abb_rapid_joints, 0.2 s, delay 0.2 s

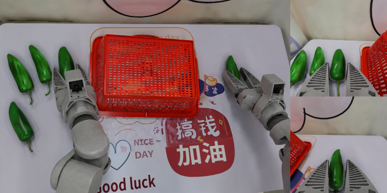R joints -83 5 20 -117 -16 -47 27, 555 -362 26, 80 -3 -60, -4 -100 0, 52. L joints 70 12 21 -105 -32 44 41, 621 176 24, 79 14 -60, 11 -99 -8, 56. Camera 328 129 799, 23 -21 -95, -17 -97 18
T_ROB_R: MoveAbsJ [-82.6,5.1,19.7,-116.7,-16.4,-47.3,26.7], vmax, fine, tool0;
T_ROB_R: g_MoveTo 52.4;
T_ROB_L: MoveAbsJ [69.7,12.3,20.9,-105.0,-31.7,44.0,41.5], vmax, fine, tool0;
T_ROB_L: g_MoveTo 56.3;

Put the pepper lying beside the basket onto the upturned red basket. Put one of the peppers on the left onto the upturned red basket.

T_ROB_R: MoveAbsJ [-82.4,5.1,19.7,-116.2,-16.3,-47.0,26.6], vmax, fine, tool0;
T_ROB_R: g_MoveTo 53.7;
T_ROB_L: MoveAbsJ [69.6,12.4,21.0,-104.9,-31.5,43.7,41.4], vmax, fine, tool0;
T_ROB_L: g_MoveTo 57.5;
